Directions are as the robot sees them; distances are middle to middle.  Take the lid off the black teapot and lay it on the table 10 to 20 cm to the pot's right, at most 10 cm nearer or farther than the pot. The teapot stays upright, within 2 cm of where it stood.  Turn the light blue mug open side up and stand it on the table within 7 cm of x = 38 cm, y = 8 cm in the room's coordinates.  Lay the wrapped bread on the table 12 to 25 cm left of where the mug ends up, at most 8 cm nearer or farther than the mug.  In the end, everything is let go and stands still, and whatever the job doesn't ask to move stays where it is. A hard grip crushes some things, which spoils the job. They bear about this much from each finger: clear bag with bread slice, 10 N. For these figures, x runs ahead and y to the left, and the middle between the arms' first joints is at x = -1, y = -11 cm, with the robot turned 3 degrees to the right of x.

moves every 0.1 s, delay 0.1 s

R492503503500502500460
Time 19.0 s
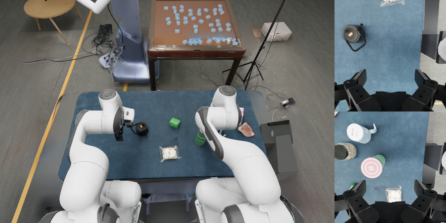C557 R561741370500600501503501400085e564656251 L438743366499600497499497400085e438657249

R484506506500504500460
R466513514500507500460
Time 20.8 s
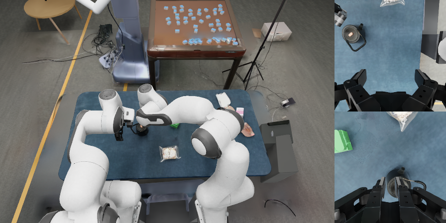C557 R470777402500600500434500425018e545661325 L438743366499600497499497400085e438657249

R470523515500512499500
R458541516499513500500
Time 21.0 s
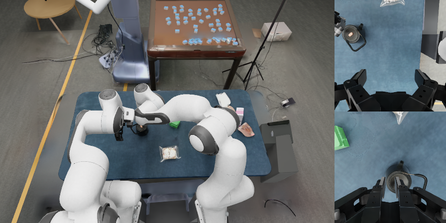C557 R467777404500600500430500429018e544663328 L438743366499600497499497400085e438657249

R478543509499510499500
R495525507501507500500
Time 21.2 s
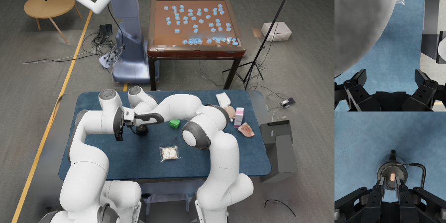C557 R457789406500600499422499437018e538672337 L438743366499600497499497400085e438657249

R503505502501503500500
hold
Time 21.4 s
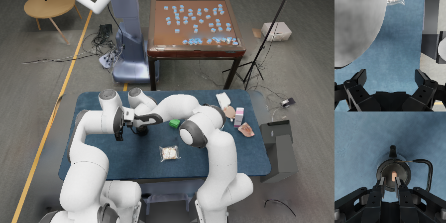C557 R457792408500600499420500440018e536674339 L438743366499600497499497400085e438657249

Re496499497
Re496499497
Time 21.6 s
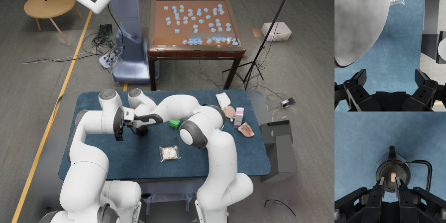C557 R457793408500600500420500440018e536674339 L438743366499600497499497400085e438657249

hold
hold
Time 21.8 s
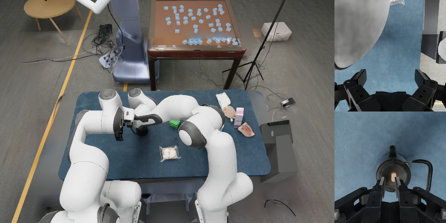C557 R456793408500600500420500440018e535674338 L438743366499600497499497400085e438657249

hold
hold
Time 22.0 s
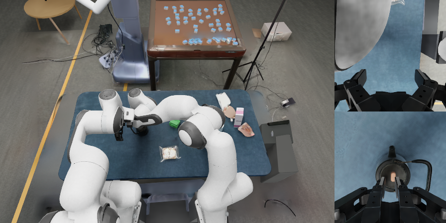C557 R456792408500600500420500440018e535674338 L438743366499600497499497400085e438657249

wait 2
R498505499500502500500
R496510498500504500500
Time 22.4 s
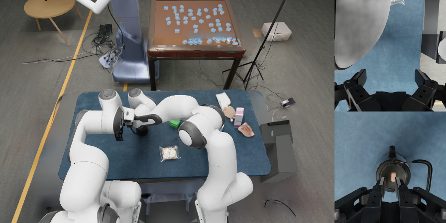C557 R456793408500600500420500441018e535674338 L438743366499600497499497400085e438657249

R494513498500504500500
R495512499500504500500
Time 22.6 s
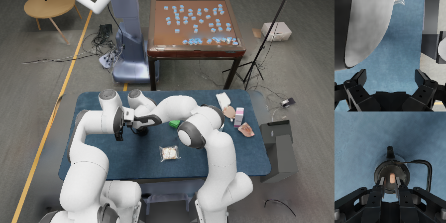C557 R456795407500600499418500443018e534675338 L438743366499600497499497400085e438657249

R498508501e489503497
R499507502e489501495
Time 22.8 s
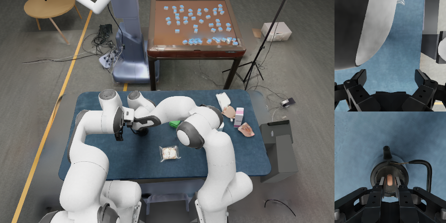C557 R455797407500600499416500445018e533676339 L438743366499600497499497400085e438657249

R498506500
R499506500
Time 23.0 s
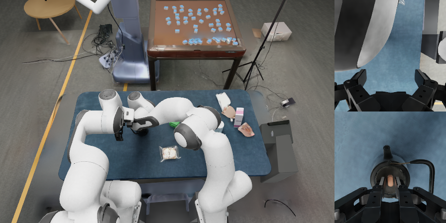C557 R455799406500600499416500445018e531676338 L438743366499600497499497400085e438657249

R501504502500500500482
R500503502500500500482
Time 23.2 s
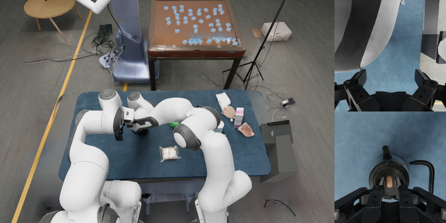C557 R455799406500600499416500445016e530676338 L438743366499600497499497400085e438657249

R499501500500500500485e495499496
R499501500500500500490e495499496
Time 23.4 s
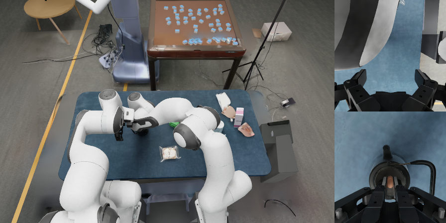C557 R455800407500600500416500445010e530676338 L438743366499600497499497400085e438657249

R499501500500500500490
R500501500500500500490
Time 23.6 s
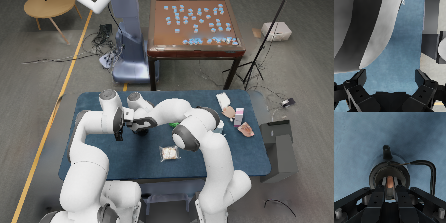C557 R455800407500600500416500445010e529676337 L438743366499600497499497400085e438657249

hold
hold
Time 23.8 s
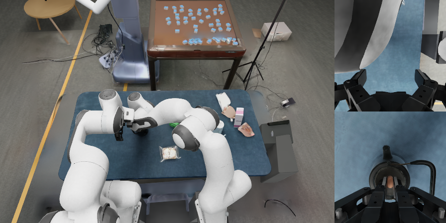C557 R455800407500600499416500445010e529676337 L438743366499600497499497400085e438657249

hold
R500492500
R500484500
R501469500
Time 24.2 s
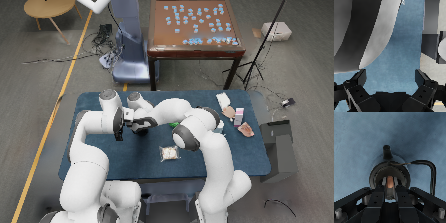C557 R455800407500600500416500445010e529676337 L438743366499600497499497400085e438657249

R501460499
R523467497
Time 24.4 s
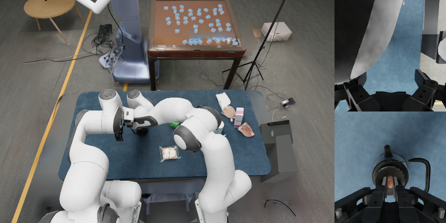C557 R455792407500600500416501445010e531673335 L438743366499600497499497400085e438657249

R545478497e520474477
R564494496e524474478
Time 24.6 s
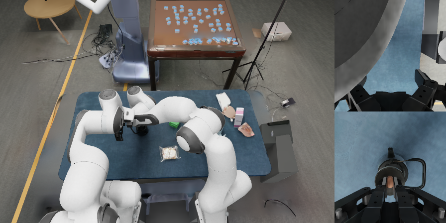C557 R460786407501600500416501445010e534669331 L438743366499600497499497400085e438657249

R562500496
R554516494
